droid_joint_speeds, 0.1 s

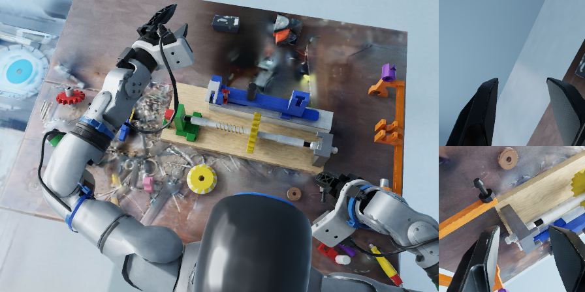R joints -10 -87 -4 -51 -11 -11 63, 200 -126 126, 39 31 -87, 29 85 43, 42. L joints -59 78 -48 7 -23 2 -7, 435 200 218, 94 -34 -10, -25 -43 -87, 41. Camera -1 41 859, 31 6 -95, 19 -98 0

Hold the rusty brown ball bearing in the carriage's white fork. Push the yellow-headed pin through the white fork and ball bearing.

[-0.43, 0.12, 0.53, -0.17, -0.30, 0.06, 0.14, 0.49, 0.04, 0.03, -0.06, 0.09, 0.26, -0.25, 0.05, 0.48]
